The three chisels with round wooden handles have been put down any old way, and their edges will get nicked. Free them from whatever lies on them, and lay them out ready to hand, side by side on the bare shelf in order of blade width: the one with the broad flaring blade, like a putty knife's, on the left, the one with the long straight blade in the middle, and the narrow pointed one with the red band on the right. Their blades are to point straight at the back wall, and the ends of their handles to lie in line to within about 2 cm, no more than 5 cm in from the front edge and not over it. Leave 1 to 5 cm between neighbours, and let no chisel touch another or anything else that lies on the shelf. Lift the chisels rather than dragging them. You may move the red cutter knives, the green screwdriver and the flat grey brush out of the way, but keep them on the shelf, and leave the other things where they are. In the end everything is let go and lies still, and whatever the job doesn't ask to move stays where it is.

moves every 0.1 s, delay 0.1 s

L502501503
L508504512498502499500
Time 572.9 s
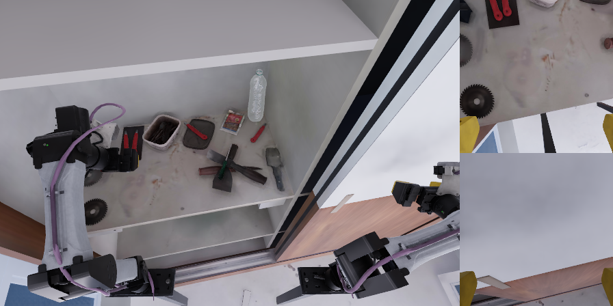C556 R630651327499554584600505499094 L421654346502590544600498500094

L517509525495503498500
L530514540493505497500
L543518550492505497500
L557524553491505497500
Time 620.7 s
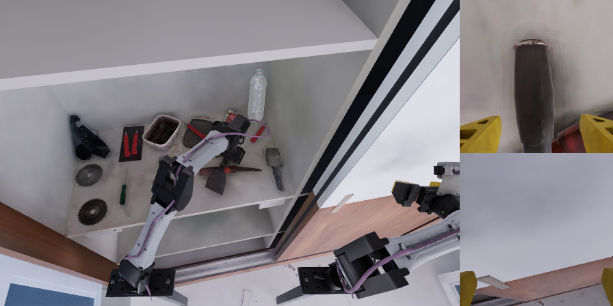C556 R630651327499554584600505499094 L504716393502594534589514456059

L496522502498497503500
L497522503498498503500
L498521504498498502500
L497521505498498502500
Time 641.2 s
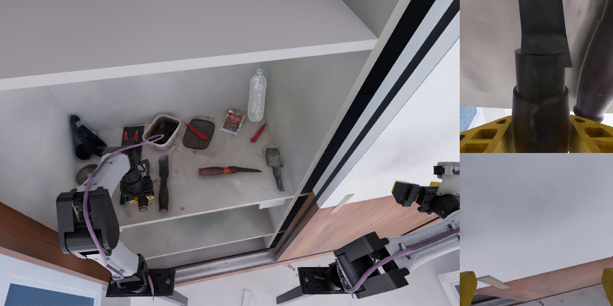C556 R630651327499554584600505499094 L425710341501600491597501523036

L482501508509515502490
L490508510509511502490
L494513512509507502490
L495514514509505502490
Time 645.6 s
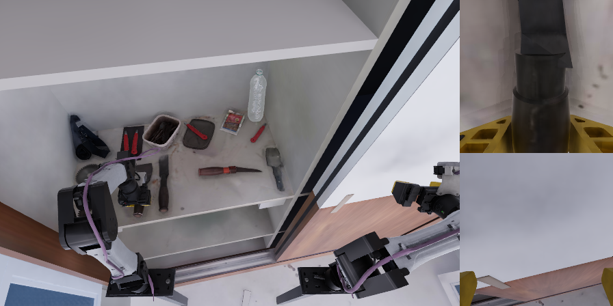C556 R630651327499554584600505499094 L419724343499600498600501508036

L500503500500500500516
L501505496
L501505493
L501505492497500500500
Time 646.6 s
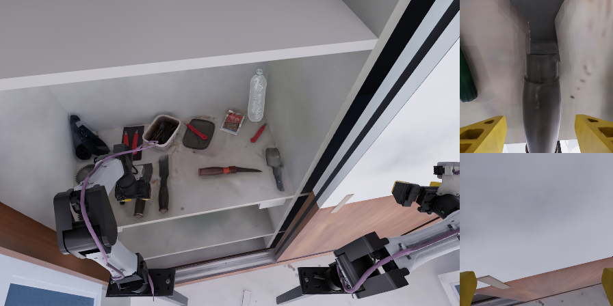C556 R630651327499554584600505499094 L419714346498600501600502508052

L517484496495510499500
L525491502496516499500
L530494510497521500500
L535498515497524500500
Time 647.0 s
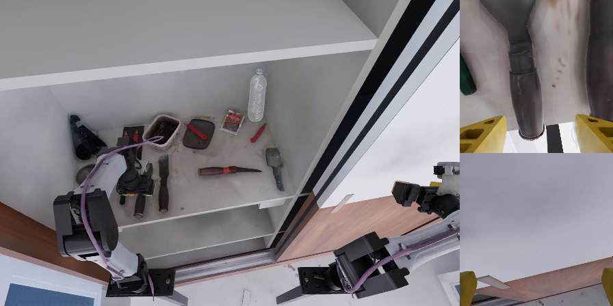C556 R630651327499554584600505499094 L424709347498600501600502496052

L536502517497526500500
L535503516497526500500
L534503516497526500500
L535502517497526500500
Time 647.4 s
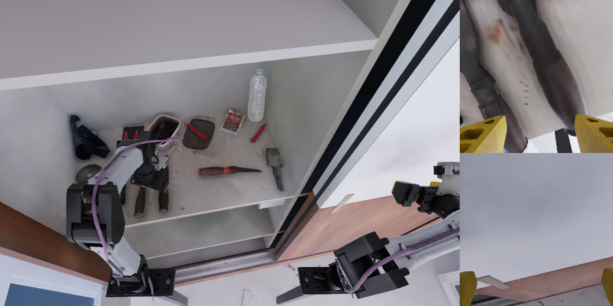C556 R630651327499554584600505499094 L437709353499600501595501470052

L535503518498527500500
L535503517498527500500
L535503516497527500500
L536503517497527501500
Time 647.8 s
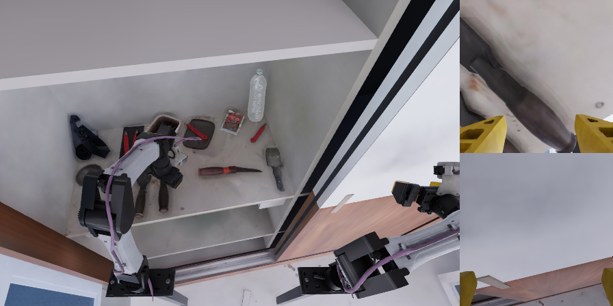C556 R630651327499554584600505499094 L448709360499600501584502445052

L536503516497528501500
L536504515497528501505
L534504514496528501505
L534504515496528501500
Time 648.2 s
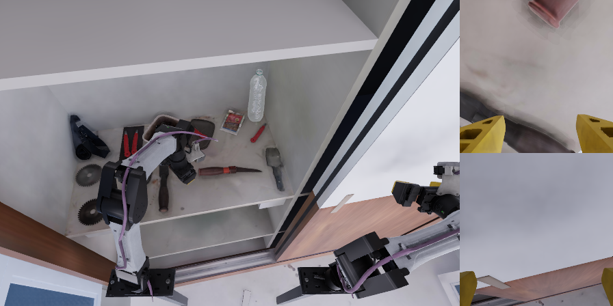C556 R630651327499554584600505499094 L461709366499600502565502424055

L534505514496528501500
L534505513496528501500
L533506510496527501500
L523506505496520501500
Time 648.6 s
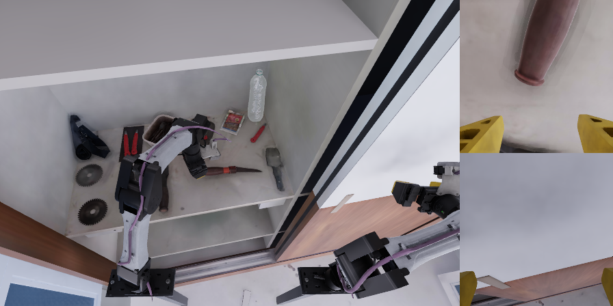C556 R630651327499554584600505499094 L473710373500600503542502409056

L519506502495518502500
L515506501495516502500
L516506504496515502500
L515507501495513502500
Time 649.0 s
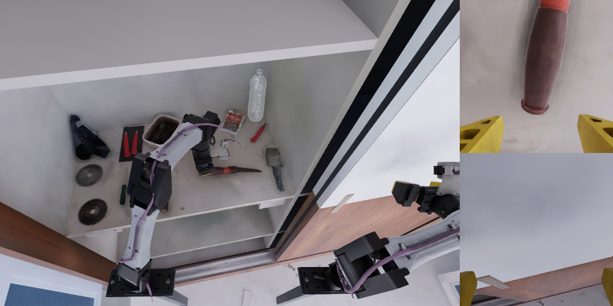C556 R630651327499554584600505499094 L480710377500600503526503403056

L510507498495510502500
L507507497495508502500
L506508496496507502500
L507509498496507501500
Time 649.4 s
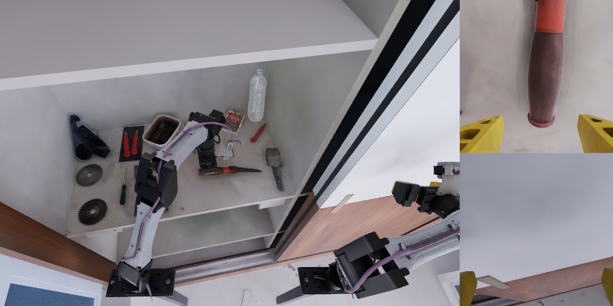C556 R630651327499554584600505499094 L483710379499600502517502401056

L508510498496507501500
L509511499496508501500
L507510498496506501500
L505508496496505501500
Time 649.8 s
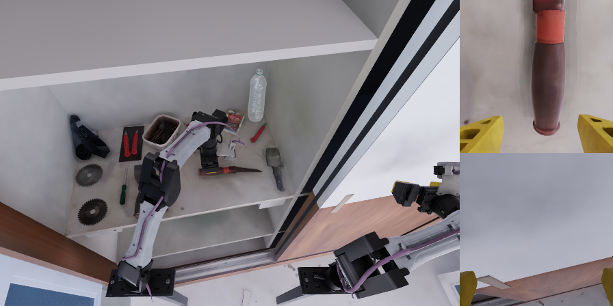C556 R630651327499554584600505499094 L485711380499600502511502401056

L503507494496503501500
L502506494497502501500
L502506495497502501500
L502506495497502501500
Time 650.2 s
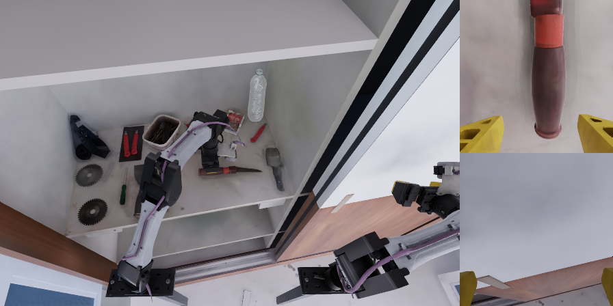C556 R630651327499554584600505499094 L486712380499600501509501400056

L501506495497501501500
L501505497
L501502498
L501500500
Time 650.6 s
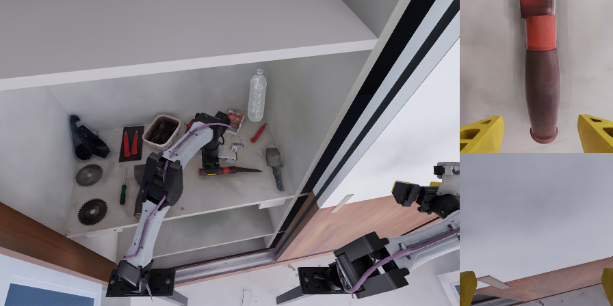C556 R630651327499554584600505499094 L486713379498600499507499400056

hold
hold
hold
hold
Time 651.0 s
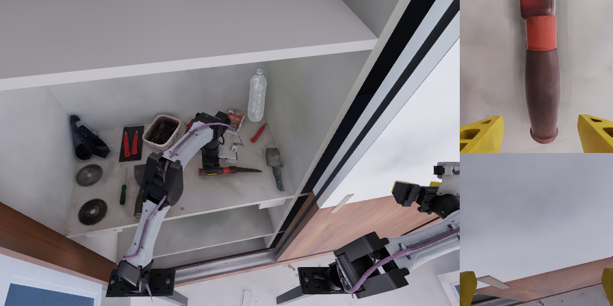C556 R630651327499554584600505499094 L486713379498600499507499400056

hold
L501510498
L501517497
L500523496
L501516499
L502511503503499498500
L502508505504499498500
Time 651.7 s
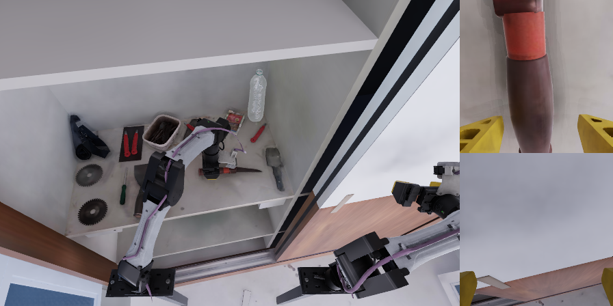C556 R630651327499554584600505499094 L486720377497600496507496400056

L501510503503499499500
L501508503502499499500
L501507503503499499500
L500508502
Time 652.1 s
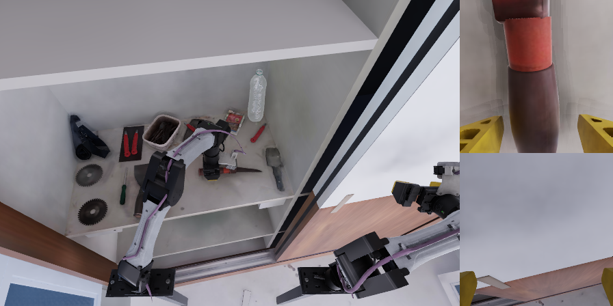C556 R630651327499554584600505499094 L486722377498600497507497400056

L500511501
L500507502
L500504502
L500503501
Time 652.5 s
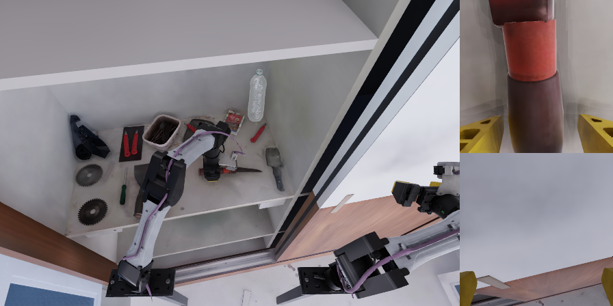C556 R630651327499554584600505499094 L487725377498600498507498400056

L499503500
L499502500
L499502500
hold
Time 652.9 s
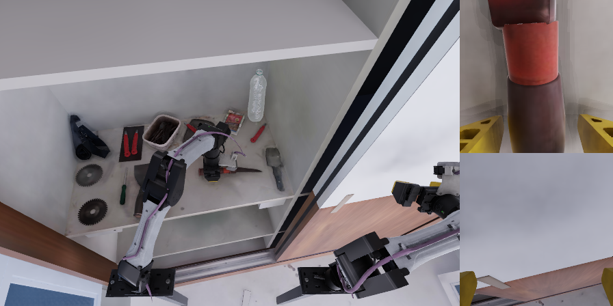C556 R630651327499554584600505499094 L487726377498600498507498400056

hold
L500498502
L500497501
L499497501
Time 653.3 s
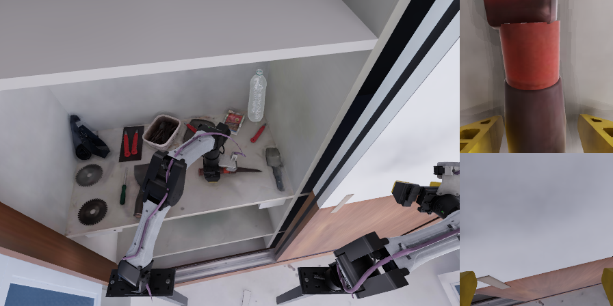C556 R630651327499554584600505499094 L487726377498600498508498400056

L499497501
L499497501
L499497501
L500497501500500500460
L500497501500500500460
L500497501500500500463
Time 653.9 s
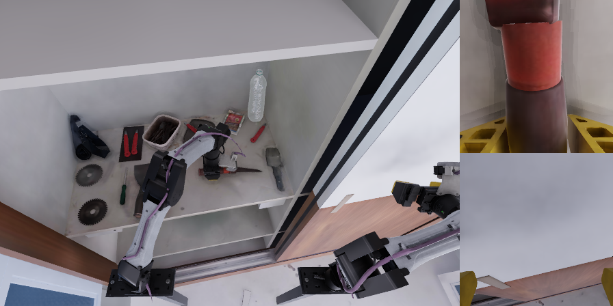C556 R630651327499554584600505499094 L487726377498600498508498400036

L500497500500500500467
L500497500500500500467
L500497500500500500467
L500497500
L500497500
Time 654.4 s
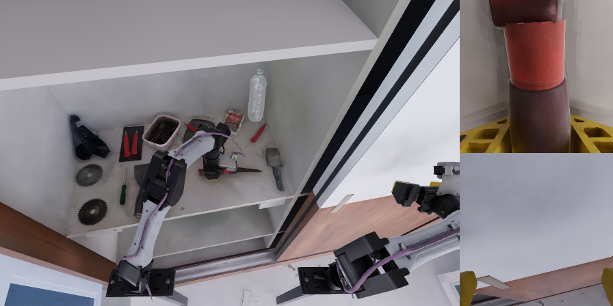C556 R630651327499554584600505499094 L486726377498600498508498400035

L500497501
L500497502
L501498503
L501499502
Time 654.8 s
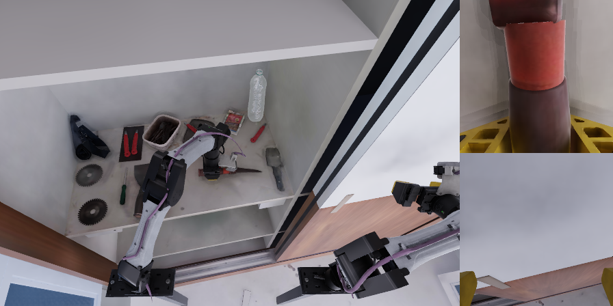C556 R630651327499554584600505499094 L486726377498600497508498400035

L501499502
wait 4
L500479501
L500458501
L498455498500496499490
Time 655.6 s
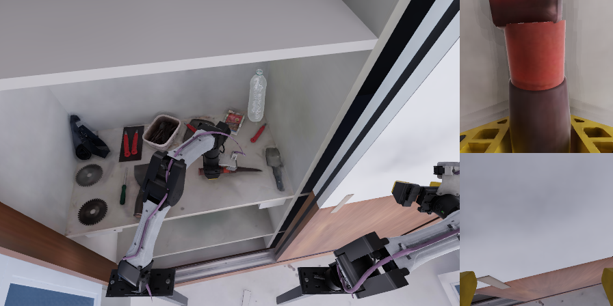C556 R630651327499554584600505499094 L487723378498600498508499400035

L493463492499492500490
L487479482497485501490
L484487479496480501490
L482493479497476501490
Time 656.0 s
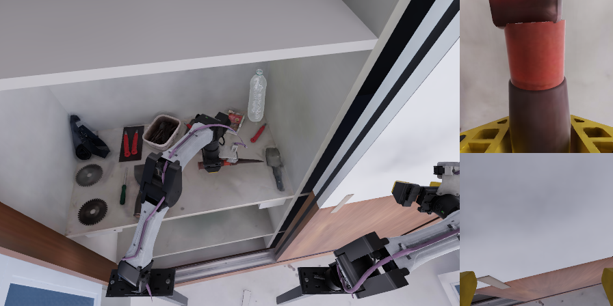C556 R630651327499554584600505499094 L487713377499600500515500401035

L481496481498473500490
L481498484500470500490
L482498487501469499490
L484498489503469499490
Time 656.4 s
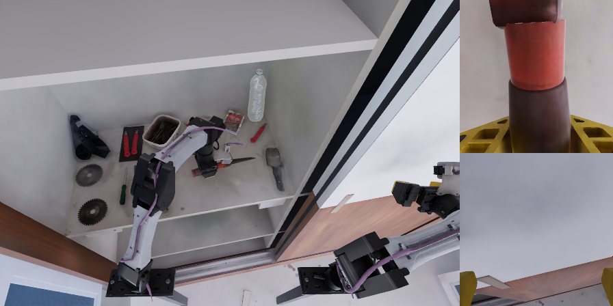C556 R630651327499554584600505499094 L481712371497600496538498408035

L484499489503469499490
L484499489503469499490
L484500489502469499490
L483500489502469499490
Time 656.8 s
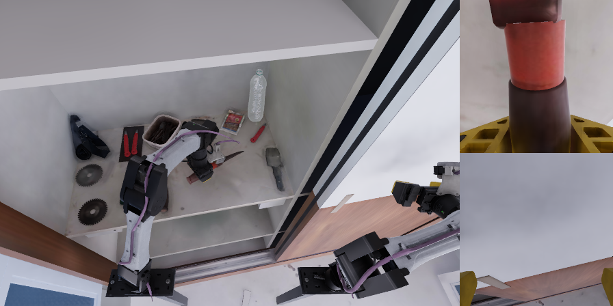C556 R630651327499554584600505499094 L476712366497600497563499422035

L483501489502469499490
L483501488502468499490
L484501488502468499490
L484501487502469499490
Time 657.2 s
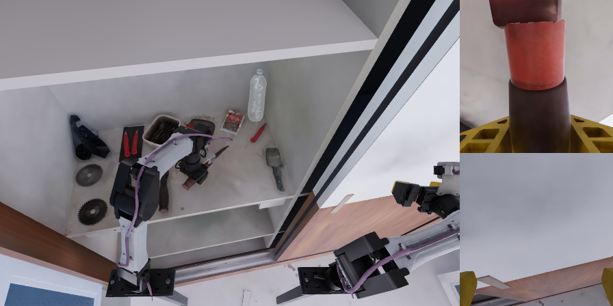C556 R630651327499554584600505499094 L470712362497600497582500443035

L484501487502469499490
L484502487502469499490
L484502487502469500490
L483504487502469500490
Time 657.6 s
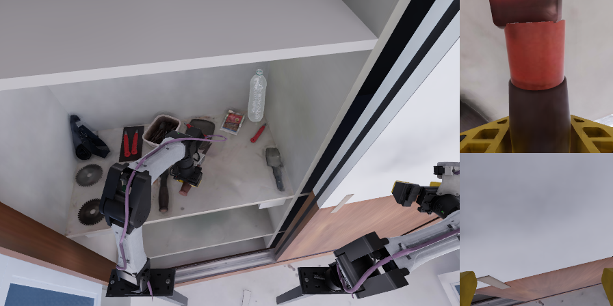C556 R630651327499554584600505499094 L465711358498600497595501469035

L483505487502469500490
L483509487501470500490
L483512488501470500490
L487519491501477500490
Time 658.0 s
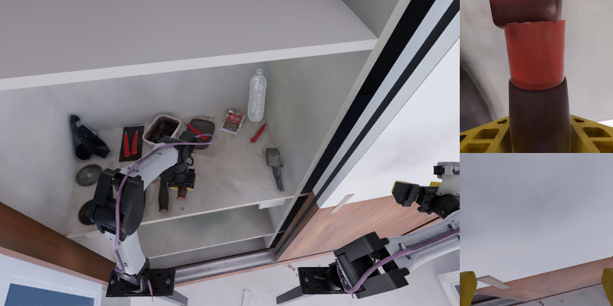C556 R630651327499554584600505499094 L460712354498600497600502497035

L491522494501483500490
L495522497502488500490
L496519499502491500490
L496517500502494500490
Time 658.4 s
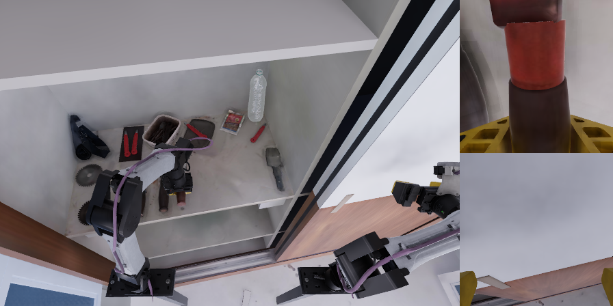C556 R630651327499554584600505499094 L458718351499600497599502513035

L496516500501496500490
L496516500
L496515498
L496516497
